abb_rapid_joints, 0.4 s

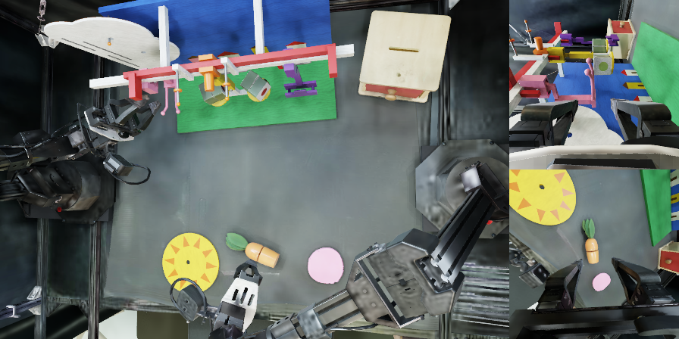R joints 33 34 -26 -26 91 56, -186 -15 119, 45 11 -89, 84 -38 38, 57. L joints 45 -9 77 23 -71 80, 178 182 182, 39 -92 -1, -2 0 -100, 40. Camera 1 -209 875, 5 23 -97, 1 -97 -23
T_ROB_R: MoveAbsJ [32.8,34.5,-25.7,-26.1,90.5,56.4], vmax, fine, tool0;
T_ROB_R: g_MoveTo 57.2;
T_ROB_L: MoveAbsJ [44.8,-8.7,76.8,23.3,-71.0,80.5], vmax, fine, tool0;
T_ROB_L: g_MoveTo 40.4;

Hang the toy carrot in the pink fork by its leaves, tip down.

T_ROB_R: MoveAbsJ [31.9,36.8,-26.3,-24.2,90.0,52.5], vmax, fine, tool0;
T_ROB_R: g_MoveTo 57.4;
T_ROB_L: g_MoveTo 40.5;
